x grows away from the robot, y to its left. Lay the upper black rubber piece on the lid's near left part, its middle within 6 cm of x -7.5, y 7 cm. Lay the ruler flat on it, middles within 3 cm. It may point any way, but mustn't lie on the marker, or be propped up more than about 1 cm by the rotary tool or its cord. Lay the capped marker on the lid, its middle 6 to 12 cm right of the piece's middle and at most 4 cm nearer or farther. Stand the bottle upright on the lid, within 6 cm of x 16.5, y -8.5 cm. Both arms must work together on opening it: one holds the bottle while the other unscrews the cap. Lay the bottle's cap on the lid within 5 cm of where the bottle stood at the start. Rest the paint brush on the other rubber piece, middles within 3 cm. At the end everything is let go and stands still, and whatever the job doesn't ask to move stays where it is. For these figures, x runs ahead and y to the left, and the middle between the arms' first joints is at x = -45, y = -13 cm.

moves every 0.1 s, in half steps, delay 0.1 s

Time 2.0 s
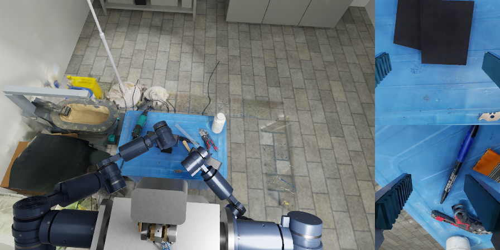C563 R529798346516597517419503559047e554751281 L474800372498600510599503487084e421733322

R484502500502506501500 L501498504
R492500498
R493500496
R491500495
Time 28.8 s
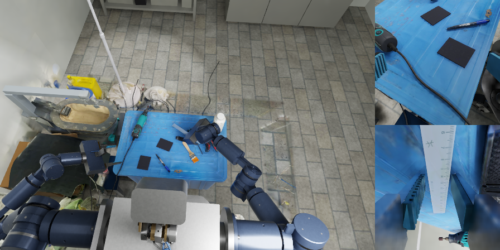C563 R504811399458584534439501421024e569729313 L416780353572561532541500409092e325736268

R500500500500500500492
R500500500500500500492
R500500500500500500494
hold
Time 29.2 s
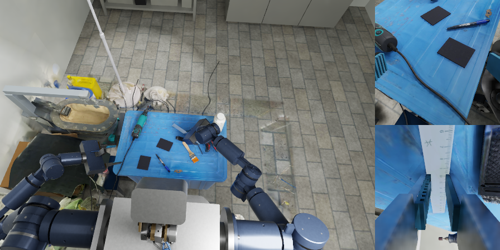C563 R504811399458584534439501421014e569729313 L416780353572561532541500409092e325736268

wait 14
R500494500
R500488500
R500484500
R502478501
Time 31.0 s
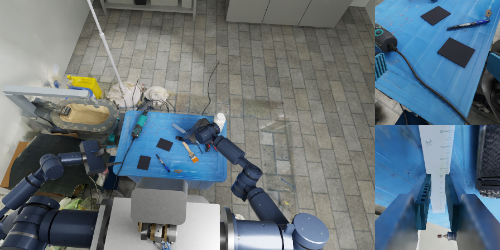C563 R503810398457584534439501421013e570729313 L416780353572561532541500409092e325736268

R502486501
hold
hold
hold
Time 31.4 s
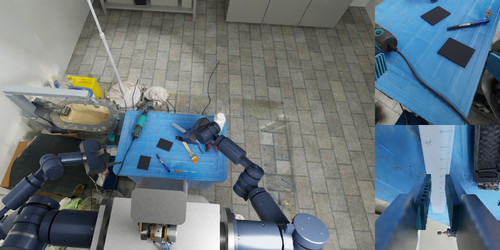C563 R504807398457584534439501421013e572729314 L416780353572561532541500409092e325736268

R500470500
R497438497
R468450473
R435472448499500502500
R420490435499498504500
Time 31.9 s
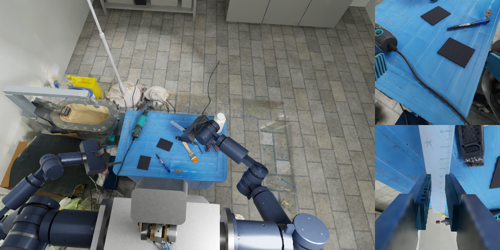C563 R499798395458584534438501421013e575730314 L416780353572561532541500409092e325736268

R415500432500498506500
R415506430e462532465
R416506428499500504500e454526465
R412504427
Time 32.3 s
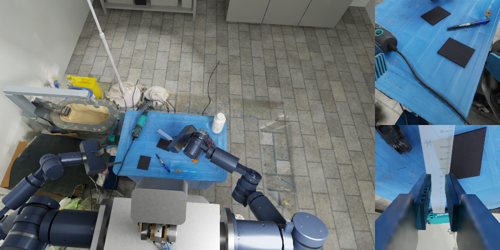C563 R481798380455583534439499421013e569735309 L416780353572561532541500409092e325736268

R415504430499498504500
R413502429
R415502430501498504500
R413502429500498506500
